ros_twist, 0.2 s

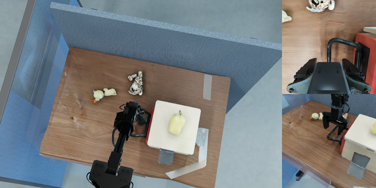R 344 7 46, 3 2 -100, 2 -100 -2, 50. Camera 100 -92 1372, 25 7 -97, 26 -97 0

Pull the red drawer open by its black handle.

twist: {linear: {x: 0.004, y: 0.002, z: -0.028}, angular: {x: 0.00, y: 0.00, z: 0.00}}
gripper: {position: 0.052}
